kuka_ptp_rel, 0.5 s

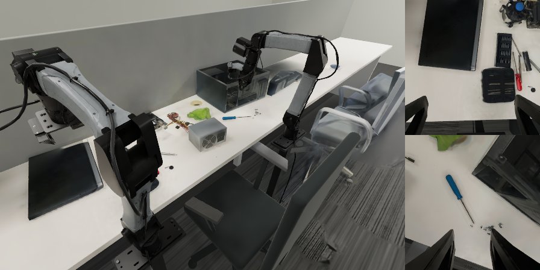R joints 12 84 83 -75 2 -20, 292 -343 198, 25 2 -97, 51 -85 11, 42. L joints 12 77 98 -84 6 10, 276 440 297, 46 -1 -89, 0 -100 2, 98. Camera -318 469 647, 59 -52 -61, -66 -75 0

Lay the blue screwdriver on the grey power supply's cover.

R: PTP_REL {A1 7.36, A2 11.81, A3 -7.81, A4 11.81, A5 3.48, A6 -11.37}
R: GRIP(40.1)
